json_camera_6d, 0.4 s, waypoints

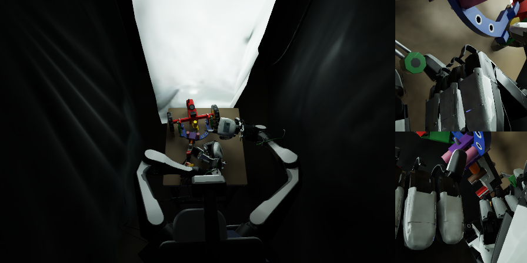R 93 9 1249, -56 62 55, 83 42 38, 65, tips 47 118 64, 48 28 72, 27 74 -2, 39 71 -18, 48 69 -36. L 27 119 1244, -36 25 90, 50 -76 41, 18, tips 33 -100 64, 36 -46 71, 25 -74 9, 40 -72 -4, 57 -69 -15. Camera 1163, 1 -49 -87
{"right": {"position": [0.093, 0.009, 1.249], "rotation": [-0.006, -0.664, 0.747, 0.827, 0.417, 0.377], "gripper": 0.065, "thumb": [0.047, 0.118, 0.064], "index": [0.048, 0.028, 0.072], "middle": [0.027, 0.074, -0.002], "ring": [0.039, 0.071, -0.018], "little": [0.048, 0.069, -0.036]}, "left": {"position": [0.027, 0.119, 1.244], "rotation": [-0.786, -0.600, -0.150, 0.503, -0.761, 0.410], "gripper": 0.018, "thumb": [0.033, -0.100, 0.064], "index": [0.036, -0.046, 0.071], "middle": [0.025, -0.074, 0.009], "ring": [0.040, -0.072, -0.004], "little": [0.057, -0.069, -0.015]}}

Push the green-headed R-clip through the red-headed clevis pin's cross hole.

{"right": {"position": [0.092, 0.009, 1.249], "rotation": [-0.006, -0.664, 0.748, 0.827, 0.418, 0.377], "gripper": 0.070, "thumb": [0.047, 0.117, 0.064], "index": [0.048, 0.028, 0.072], "middle": [0.027, 0.074, -0.002], "ring": [0.039, 0.071, -0.018], "little": [0.048, 0.069, -0.036]}, "left": {"position": [0.020, 0.126, 1.247], "rotation": [-0.746, -0.618, -0.246, 0.484, -0.758, 0.437], "gripper": 0.000, "thumb": [0.033, -0.100, 0.064], "index": [0.036, -0.046, 0.071], "middle": [0.025, -0.074, 0.009], "ring": [0.040, -0.072, -0.004], "little": [0.057, -0.069, -0.015]}}
